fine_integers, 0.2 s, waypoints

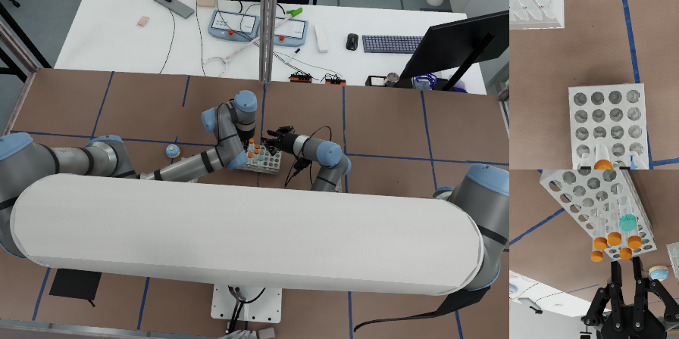R 504 -32 271, 48 69 -54, -82 58 0, 36. L 520 56 150, -2 3 -100, 99 -16 -3, 29. Camera -151 -27 1394, 42 3 -91, 7 -100 0
50445,-3233,27145,-10082,19532,5501,3580,52000,5567,15025,-23645,-20124,18,2862

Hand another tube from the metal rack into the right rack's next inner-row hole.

50445,-3233,27145,-10082,19532,5502,3545,51898,5468,14237,-23830,-19905,11,2885
